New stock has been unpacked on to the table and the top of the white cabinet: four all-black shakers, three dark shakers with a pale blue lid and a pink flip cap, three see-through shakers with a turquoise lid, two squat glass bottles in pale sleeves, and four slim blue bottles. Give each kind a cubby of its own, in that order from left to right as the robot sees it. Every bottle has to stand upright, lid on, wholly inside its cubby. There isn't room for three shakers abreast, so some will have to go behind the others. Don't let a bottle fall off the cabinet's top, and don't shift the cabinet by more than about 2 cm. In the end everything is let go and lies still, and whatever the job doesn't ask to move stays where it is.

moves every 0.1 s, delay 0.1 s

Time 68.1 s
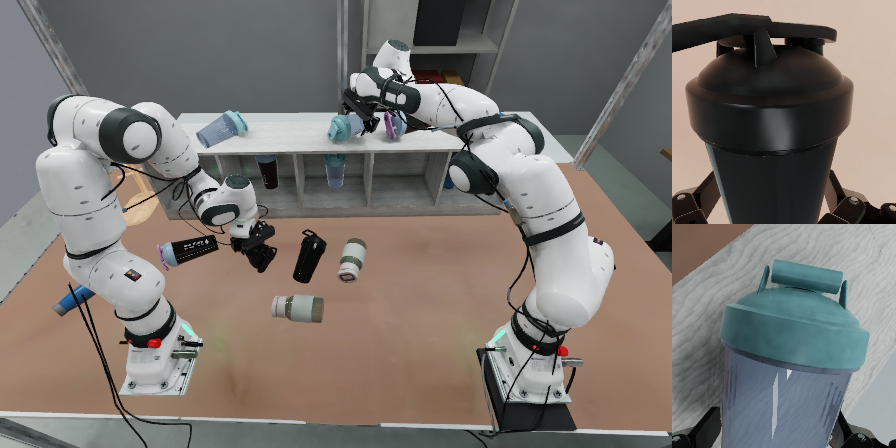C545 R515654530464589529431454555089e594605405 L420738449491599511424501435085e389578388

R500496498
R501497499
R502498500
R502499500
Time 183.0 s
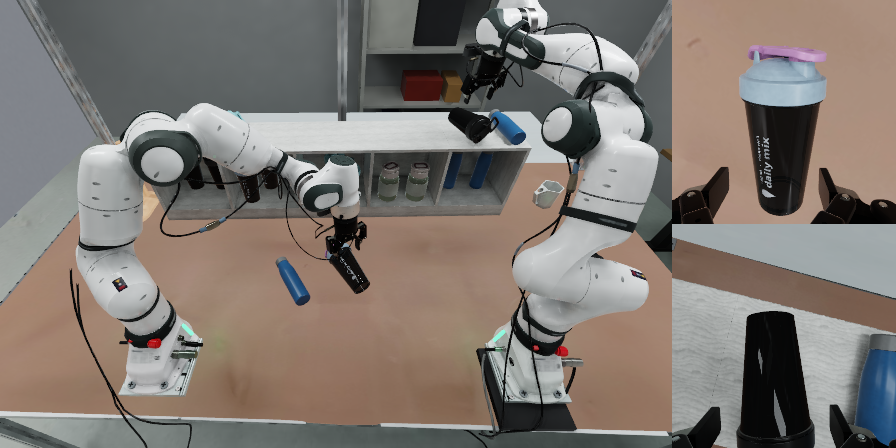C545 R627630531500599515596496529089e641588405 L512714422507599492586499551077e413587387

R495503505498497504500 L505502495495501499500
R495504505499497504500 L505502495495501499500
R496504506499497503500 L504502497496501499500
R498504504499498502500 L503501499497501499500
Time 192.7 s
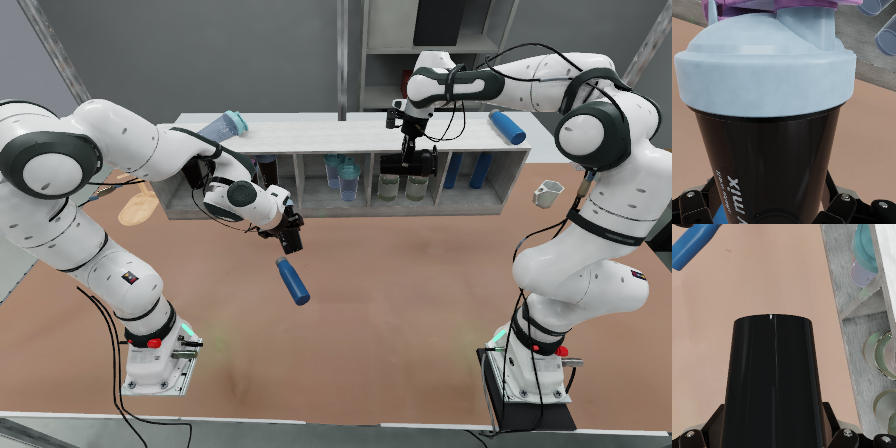C545 R556662474486598486511516598077e630576384 L460702438518585549594471516077e381570359

R480514476501486500490 L492488532510503507490
R479516476501485500490 L492490533511503508490
R476520474501483500490 L491492536512504509490
R481516480501486500490 L495493531509502507490
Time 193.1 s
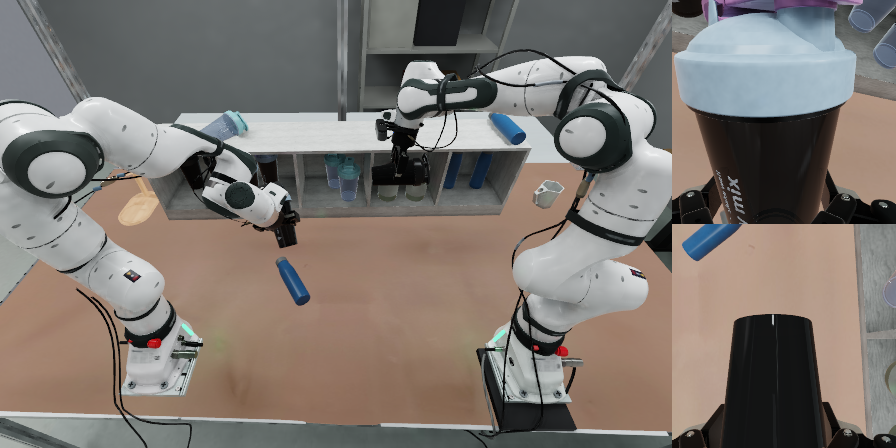C545 R549667466487598484498516599077e628576384 L456701445514582556597477509077e381570359

R480519481501485500490 L496496532508502507490
R479521481501484500490 L495498534509502508490
R475524478501482501490 L493499537511502509490
R480520482501485501490 L497499531508501507490
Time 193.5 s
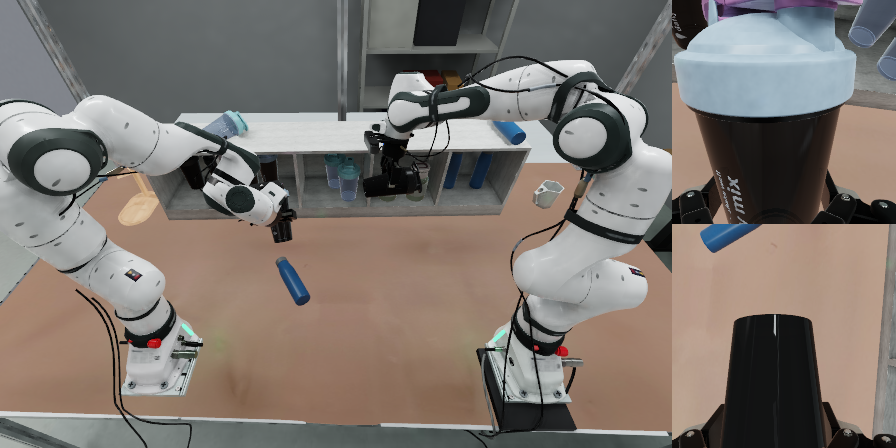C545 R542673459489598482485516598077e627577385 L452700451510578562599484504077e382570360

R479521481501485500490 L497500531509501507490
R479521480501484500490 L496500533510502507490
R475524477501482500490 L493500536512502508490
R480520482501486500490 L497500530509501506490
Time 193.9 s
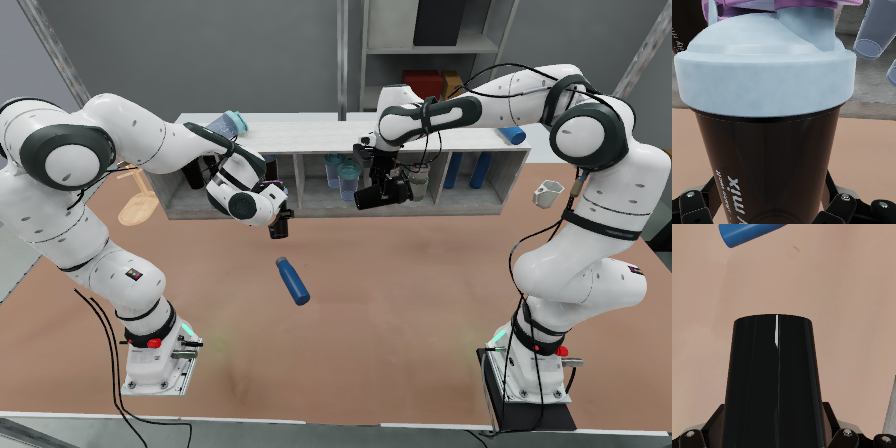C545 R535679452492598481471516595077e625578388 L448702457506573568600491500077e383571364

R479521481501485501490 L497500530510500506490
R479523480501484501490 L496500532511501506490
R476526476501482501490 L493500534513501506490
R481521481501486500490 L496500528510500504490
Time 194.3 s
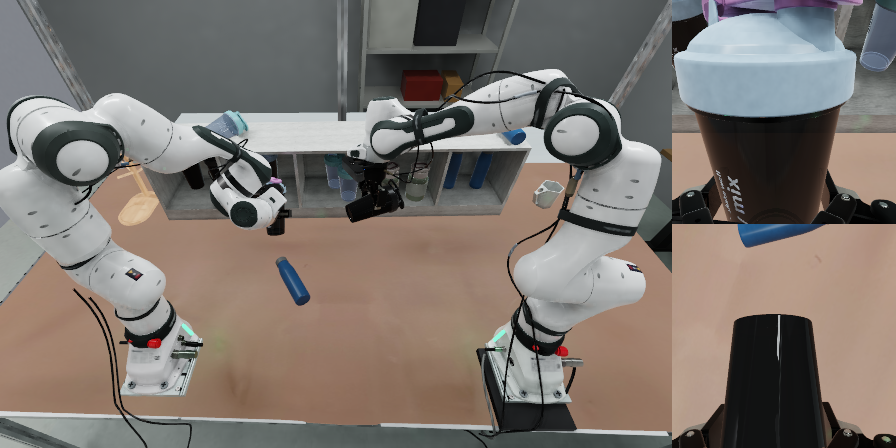C545 R528685445494598481459515590077e623580391 L445703463503566575600497498077e385571367

R480523479501486501490 L496501528511500504490
R479524479502485501490 L496500529512500504490
R477527476502483501490 L495500532514500504490
R482522481502486500490 L498500526511500503490
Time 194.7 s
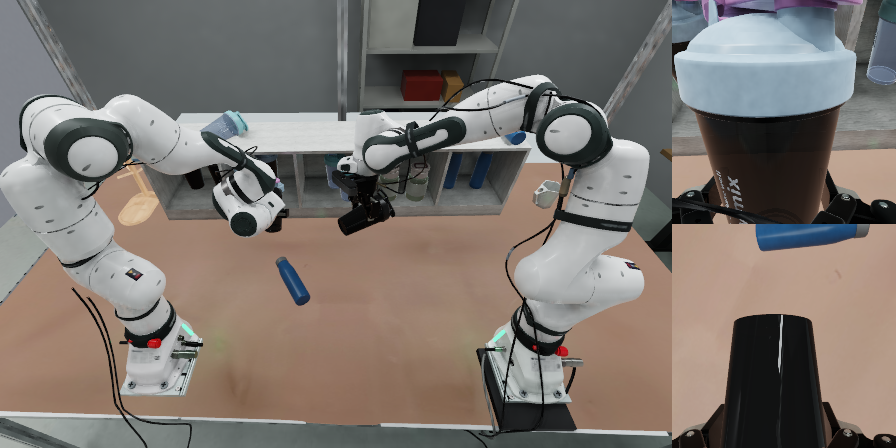C545 R521692438495598481447514584077e621583394 L441704469501558582600502497077e387572371

R481524480501485501490 L499501525512500501490
R481526480502484501490 L499500526513500501490
R478530477502482502490 L498499527515500500490
R483525482502486501490 L499500522511500501490
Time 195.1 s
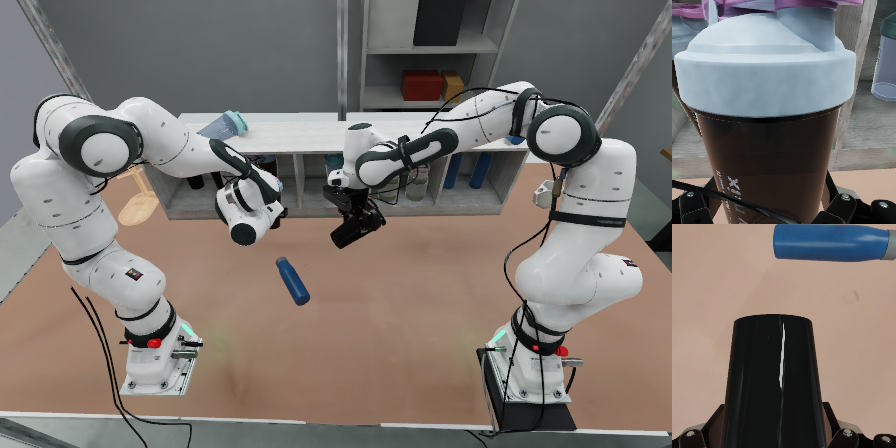C545 R515699432497598482436512576077e618586398 L439704474502548588600503496077e389574376

R484528481502486502490 L499501520511500500490
R484531483503485502490 L500499520513501499490
R484533483504484502490 L500497521514501498490
R487529485503486501490 L499499517511500499490
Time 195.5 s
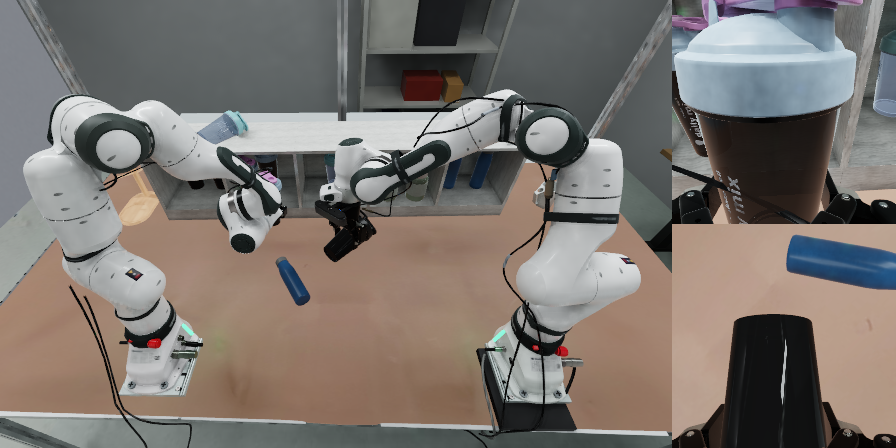C545 R509706425496599483427508568077e614590401 L439705479504538593600502495077e391576381

R491528488503487502490 L499499513509500500490
R494526493503488502490 L499498511508500500490
R497524497503490503490 L500495511507500500490
R499522498503491502490 L500495509506500500490e499505512
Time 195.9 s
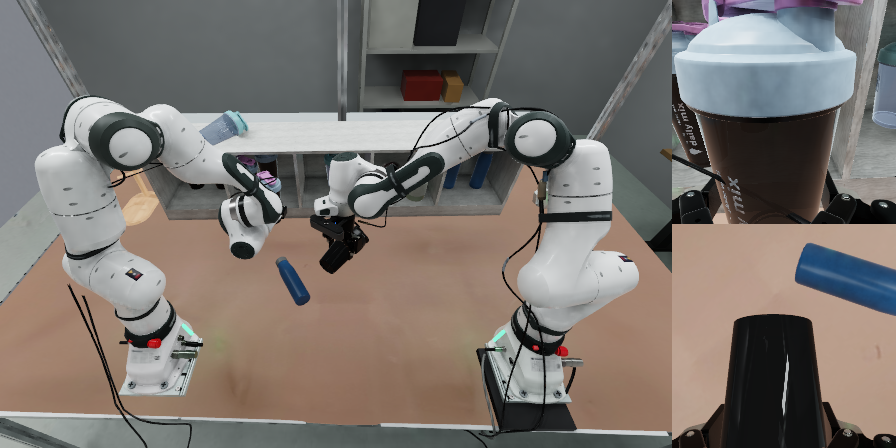C545 R504713420495599485420505560077e611593404 L439706481505531595600501494077e393578385

R500519498503492502490 L500495509506500500490e498504511
R500516498503492501490 L498495509505499500490
R500514498503493501490 L495497508504499500490
R500514498503493500490 L496497508504499500490
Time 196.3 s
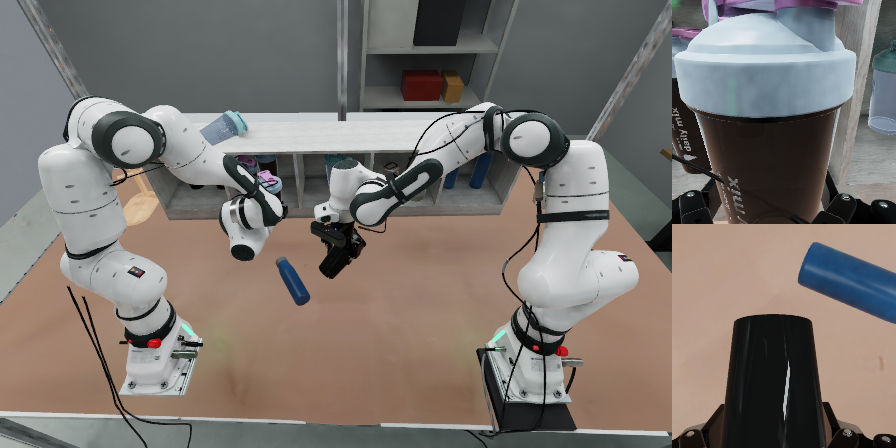C545 R503718419493599486417502556077e610595406 L439705482507528596600500493077e393579387

R501514499503493500490 L497496508505499499490
R501514499503494500490 L497496507505498499490
R502511500502495500490 L496497506504498499490
R503508500502496500490 L497497506503498499490e496503508
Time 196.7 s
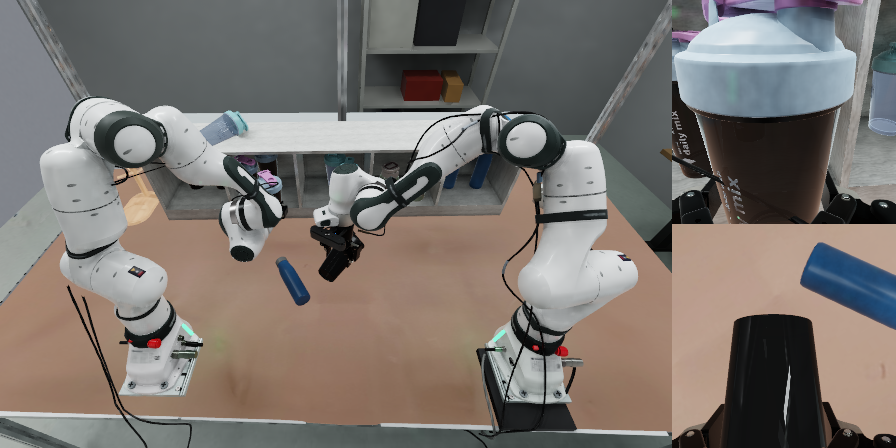C545 R502721418492599487415500553077e609596406 L439705483507526596600501492077e393579388

R503506501502496499490 L497496506503498498490e496502507
R503505502502496499490 L496496506503498499490
R504505502502496499490 L495498505
R504505502502497499490 L497499503
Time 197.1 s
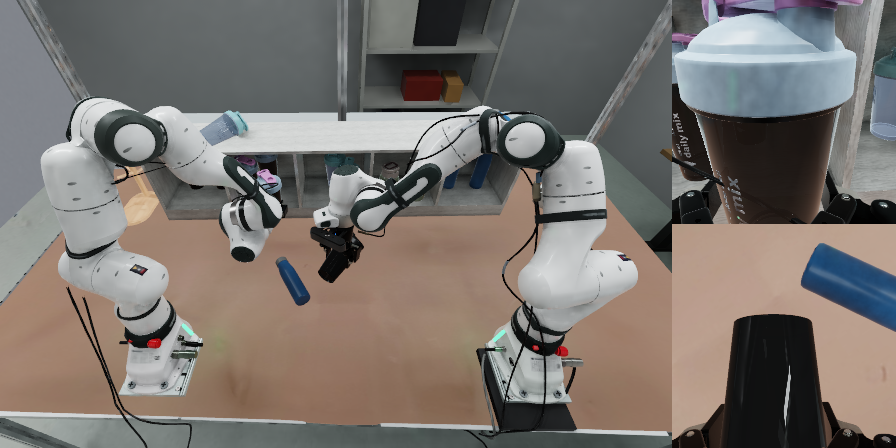C545 R502721418492599487415500552077e608597406 L439705484506524597600500493077e393579390

R503504501502497499490
R502502500
hold
hold
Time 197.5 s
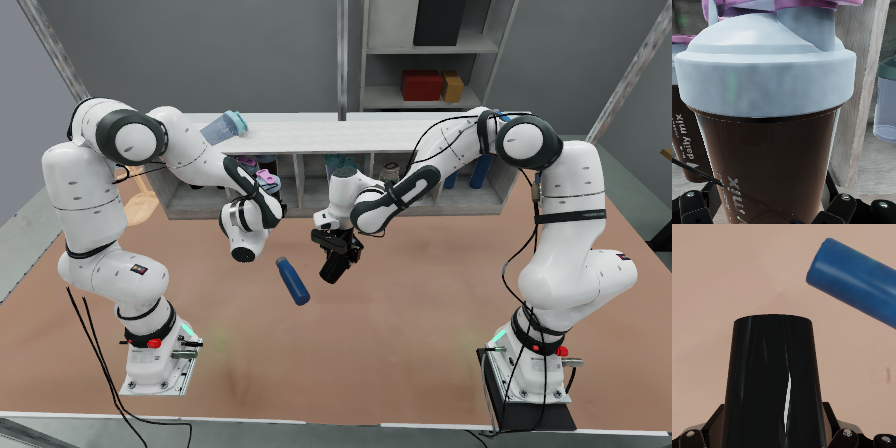C545 R503723418493599487413500550077e608597406 L438705484506524597600500494077e393580390

R502498502
R502498502
R502498502
R502498501
R501498501
R501498501
R502499500
hold
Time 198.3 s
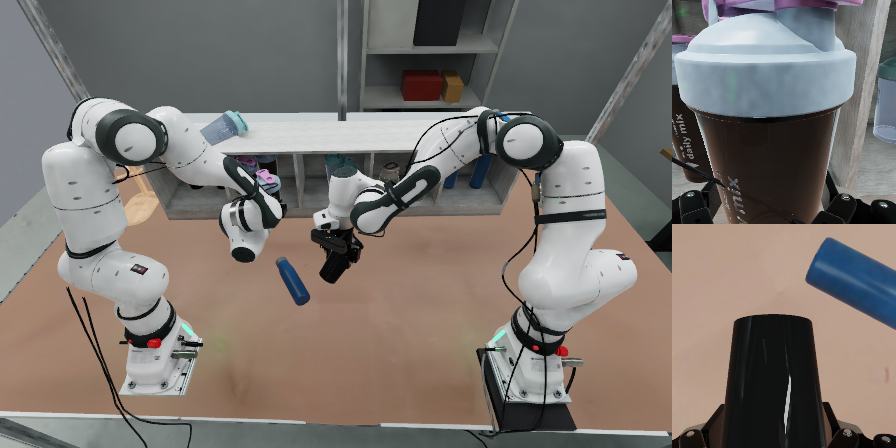C545 R503722419493599488413500549077e608596406 L438704484506523597600500494077e392580390

hold
hold
hold
hold
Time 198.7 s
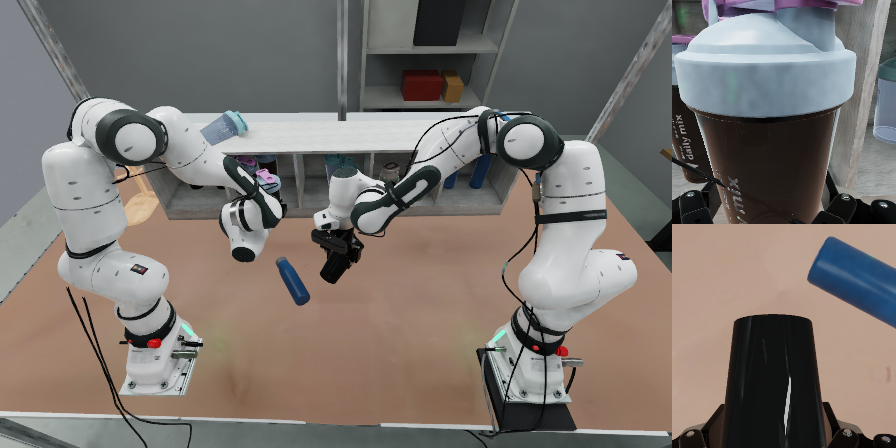C545 R503722419493599488413500549077e608596406 L438704484506523597600500494077e392580390

hold
R499505500 L498500499499504500490
R499510500 L495500498499508501490
R499514500 L495501512499507501490
R498516499 L493503525499504500490
R496515498 L495503527
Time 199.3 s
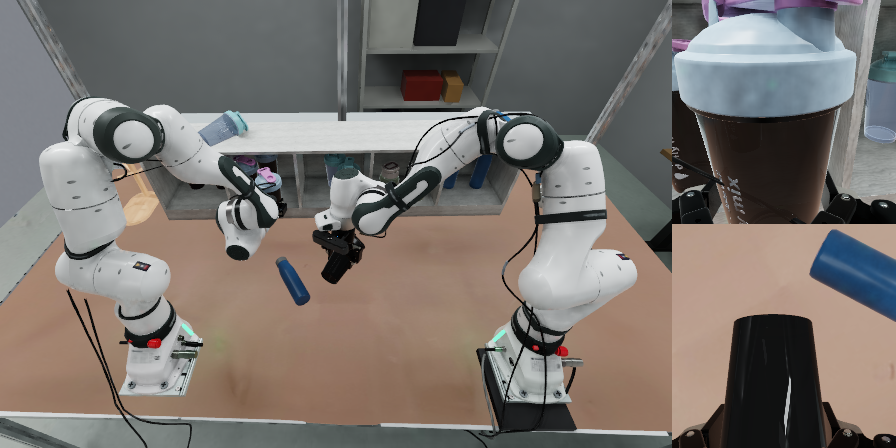C545 R504724419493599489413500549077e608596406 L439703487512522597599501487077e390580392

R494516497 L503506535e488511525
R492517497 L507508540e488516530
R492517496 L507510541497500501490
R491519496 L506512545497500503490
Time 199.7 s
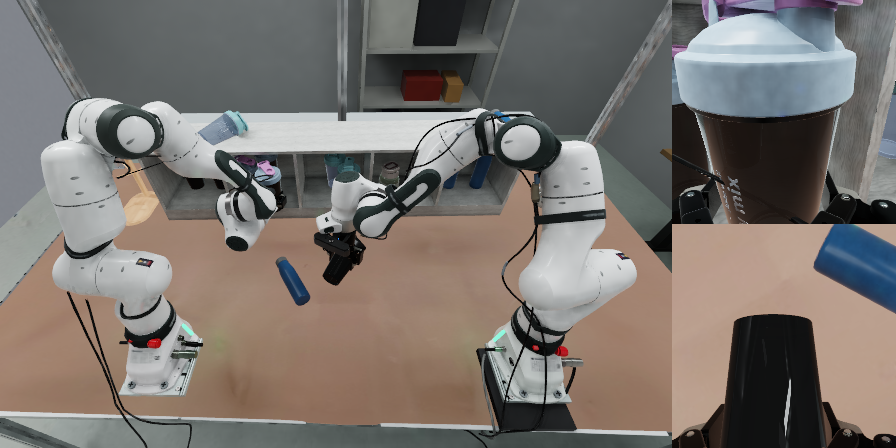C545 R505727420494599490413500549077e607597406 L438702496514521597599498486077e387582396

R491519496 L507512544497500503490
R491518497 L508511540497500504490
R491515497 L506511530498500504490e488517525
R491514497 L505511525498501504490e487517524
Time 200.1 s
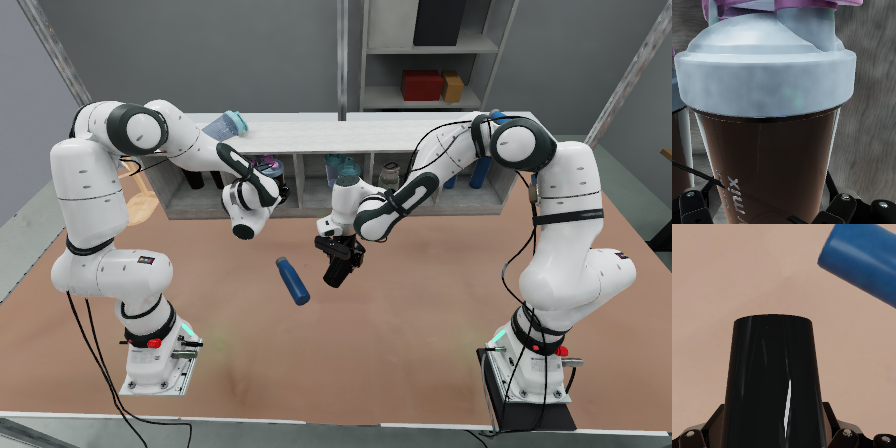C545 R505730419494599489412500548077e606598407 L440703508513522597599497488077e384586404

R490514497 L504512521498501504490
R490514497 L503512519498501504490
R490514497 L505511516498501504490
R490513497 L506510511498502504490
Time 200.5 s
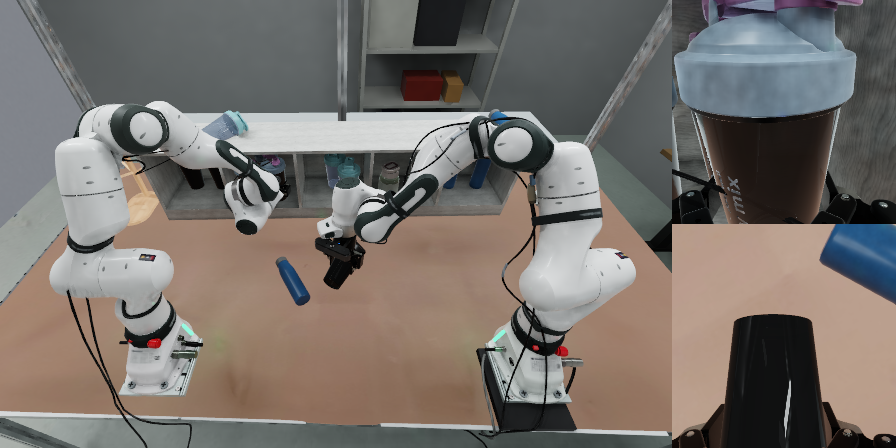C545 R506732419494599489412499548077e606599408 L440705515512522597599498488077e381590409

R490514498 L506510508498502504490e490511513
R490515498 L504511506498502504490e489511513
R489516498 L502513505498501503490
R489516498 L501515504498501503490
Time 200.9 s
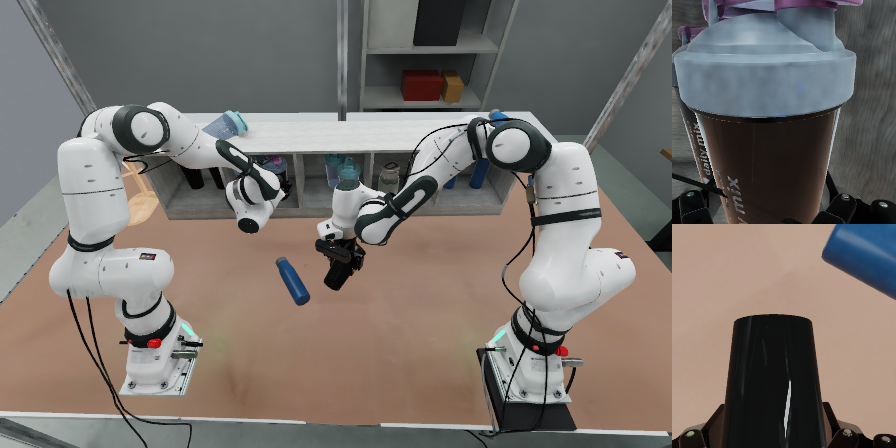C545 R506734419494599489412499548077e605600408 L441706517513522597599498487077e380592412

R489514497 L502514503499501504490
R489512498 L504511501499501504490
R488510498 L504507501499501504490
R488509499 L504504501500501504490
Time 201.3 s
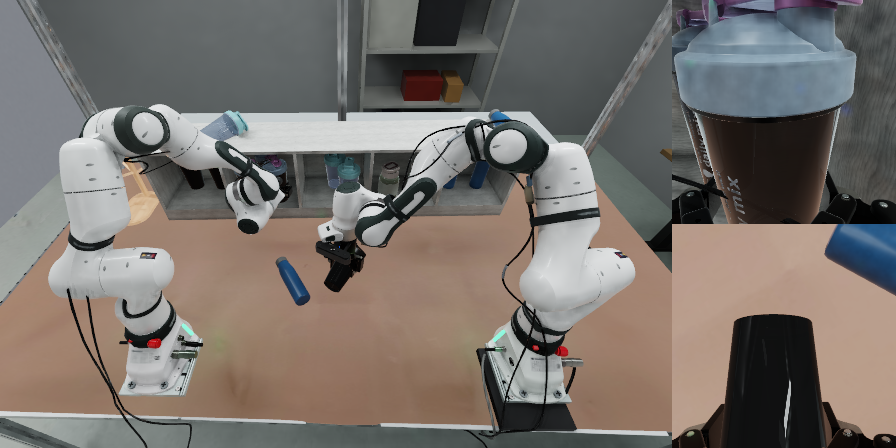C545 R506735419494599489412500548077e604601409 L441709517513524596599497487077e378594414

R488508499 L503502501500501504490
R489508499 L503503501500501504490
R490508499 L503503501e496504504
R493506499 L502503500
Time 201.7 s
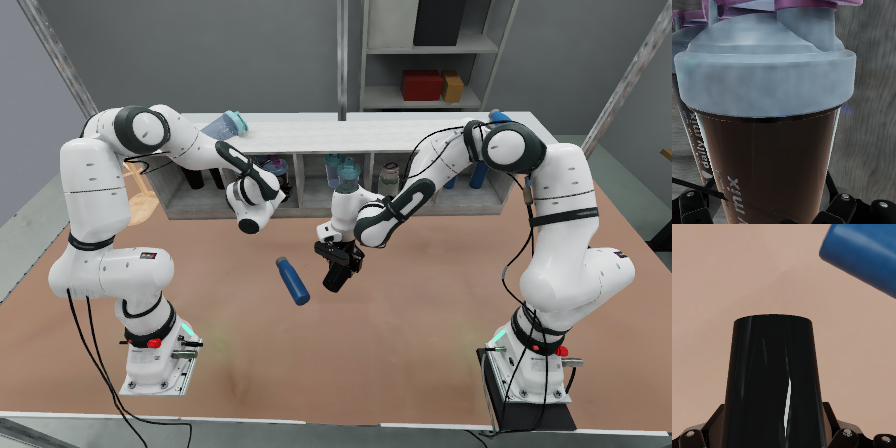C545 R504736419493599489413499549077e604602409 L441709518513524596599499487077e378594414

R497504500 L500502500
L499502500
L498502500
L498502500
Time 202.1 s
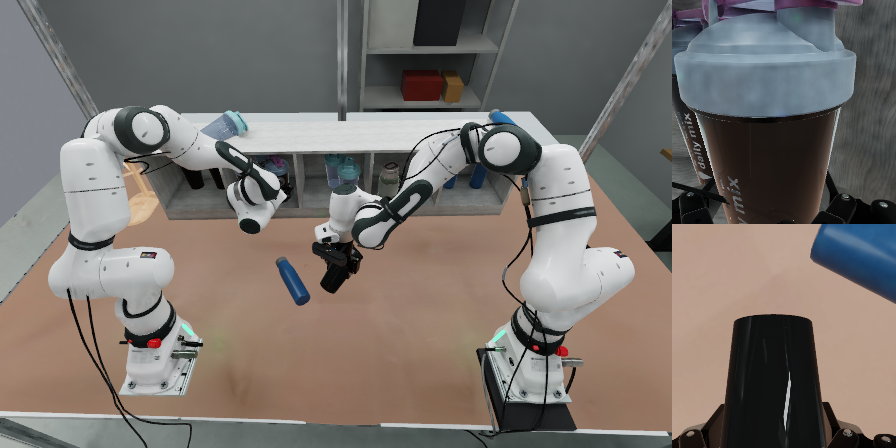C545 R503737419493599488413499550078e603604410 L442709518513524596599501486077e378595415

L499502500
L499502499
L499502499
L499502499
L499502499
L499502499
R501501500501499500514 L499502499500500500514
R501501500501499500512 L499502499500500500510
R501501500500499500512 L499502499500500500510
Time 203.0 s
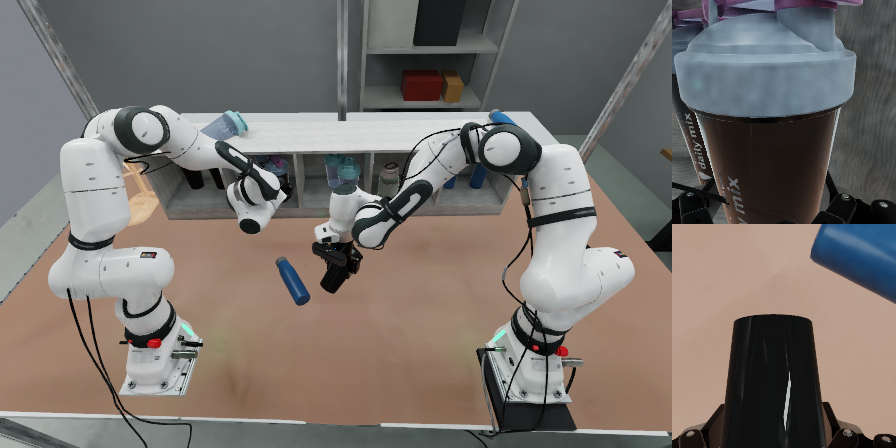C545 R503737419493599489413499550079e603604410 L442709518513524596599501486079e377595415

R501500499500499500509 L499501499500500500507
hold
R500497500 L502496500
R500496500 L502495500
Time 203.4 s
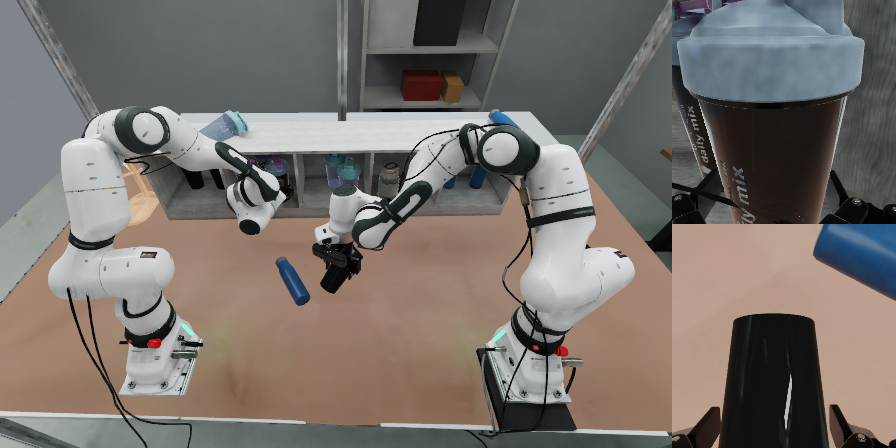C545 R503739419493599488413500549089e603605411 L441711518513524596599501487087e377596416

R501496500 L502495500
R501496499 L502496500
R501497499 L502496500
R501497499 L501496500
R502490500 L499497488
R502484501 L498497476
R503480501 L495495461
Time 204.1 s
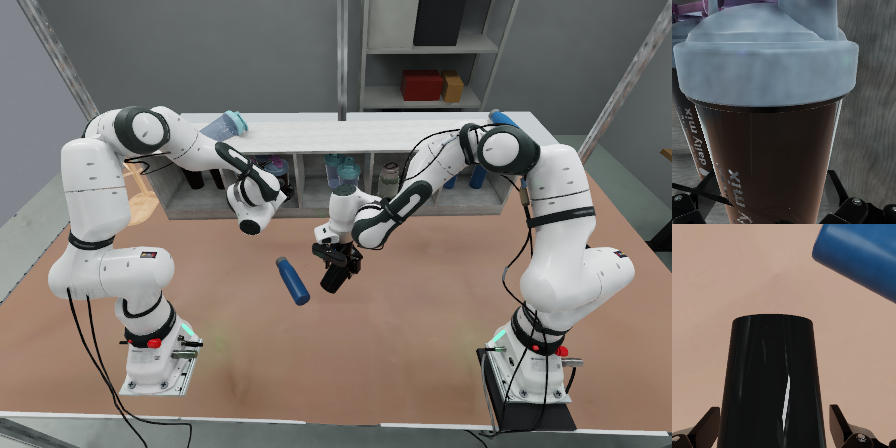C545 R502738419493599489413499548089e603604410 L442711517513524596599501486087e377596415

R505478501 L492493450
R508481500 L489490452e498476475
R509479500 L485483452499497499500e498470467
R510477499498501499500 L481478452498496500500
